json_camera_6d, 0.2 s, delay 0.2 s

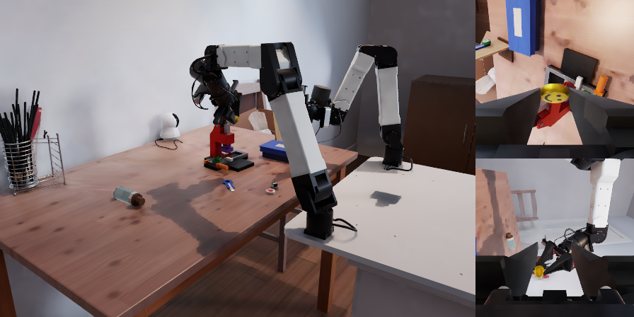R 155 -147 1292, -67 11 -74, 8 -97 -21, 44. L -8 -128 1293, 33 56 76, -39 81 -43, 29. Camera 502, 1 -94 -33
{"right": {"position": [0.155, -0.147, 1.292], "rotation": [0.741, 0.201, -0.641, 0.081, -0.974, -0.213], "gripper": 0.044}, "left": {"position": [-0.008, -0.128, 1.293], "rotation": [0.861, 0.150, -0.486, -0.387, 0.813, -0.435], "gripper": 0.029}}

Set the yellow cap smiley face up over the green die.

{"right": {"position": [0.155, -0.147, 1.292], "rotation": [0.741, 0.201, -0.641, 0.079, -0.974, -0.214], "gripper": 0.045}, "left": {"position": [-0.025, -0.122, 1.320], "rotation": [0.695, 0.443, -0.567, -0.670, 0.684, -0.288], "gripper": 0.000}}
